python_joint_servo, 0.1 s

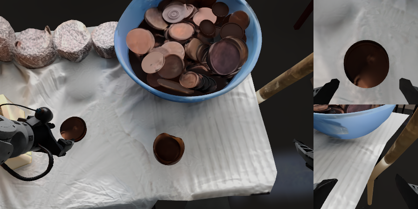R joints -125 -79 152 -121 -1 28 82, 251 -400 161, 73 32 -60, 39 -92 -2, 82. L joints 146 61 -84 -115 -111 -13 -2, 365 235 59, 31 -28 -91, -67 -74 0, 81. Camera 98 -4 812, 39 -5 -92, -13 -99 0
right.servo_j([-2.179, -1.373, 2.653, -2.103, -0.024, 0.489, 1.428])
right.gripper.move(0.082)
left.servo_j([2.549, 1.069, -1.472, -2.001, -1.933, -0.229, -0.030])
left.gripper.move(0.081)

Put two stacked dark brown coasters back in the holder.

left.servo_j([2.585, 1.072, -1.492, -1.975, -1.938, -0.233, -0.025])
left.gripper.move(0.082)
